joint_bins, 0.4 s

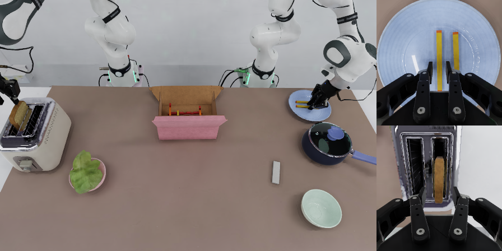R joints -19 -1 -9 -105 -2 105 -28, 501 -654 262, 1 -3 -100, 4 -100 3, 48. L joints 7 -18 25 -156 -2 129 131, 300 576 25, -5 -23 -97, -99 11 2, 26. Camera 1052 -32 900, -58 1 -81, 0 100 2

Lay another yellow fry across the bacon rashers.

128 128 128 128 128 128 128 140 129 129 128 128 127 128 129 0
